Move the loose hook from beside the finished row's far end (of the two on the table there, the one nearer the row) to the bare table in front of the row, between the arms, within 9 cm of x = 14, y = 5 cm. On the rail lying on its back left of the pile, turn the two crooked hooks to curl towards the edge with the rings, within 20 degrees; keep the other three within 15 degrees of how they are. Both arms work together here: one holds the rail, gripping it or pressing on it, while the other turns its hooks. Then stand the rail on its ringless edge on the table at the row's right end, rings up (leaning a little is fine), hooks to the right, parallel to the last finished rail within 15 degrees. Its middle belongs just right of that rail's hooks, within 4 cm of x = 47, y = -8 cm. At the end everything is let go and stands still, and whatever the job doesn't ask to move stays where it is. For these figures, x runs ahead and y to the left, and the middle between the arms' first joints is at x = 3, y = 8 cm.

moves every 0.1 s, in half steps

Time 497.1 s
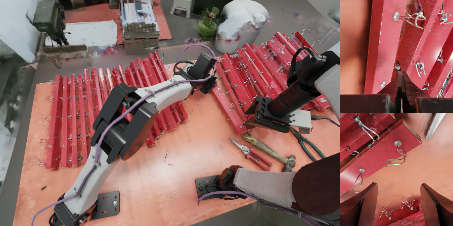C565 R580613295503600493459495409050 L562625344557560556542420542000

R499518497501502503500 L508526506
R502528496 L507542504
R504538497 L505550498499500502500
R504542500504502502500 L500548496498500504500
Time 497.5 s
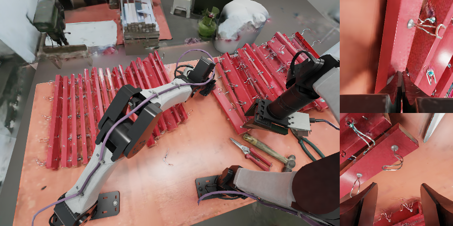C565 R580616294502600491457493410050 L563631345557560556542420543000

R506540505 L495546493497500505500
R506534505 L490548488496500507500
R505526507 L488548487494500508500
R504524506 L486554484493500510500
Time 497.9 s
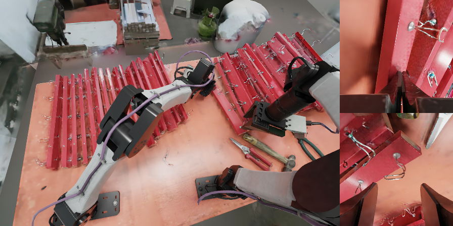C565 R581619294502600492456494410050 L563632345558558557541419542000

R502524505 L484560483492500512500
R501526503 L482566482489500513500
R502526501502498501500 L481570479489500513500
R502524501 L479576479488500514500
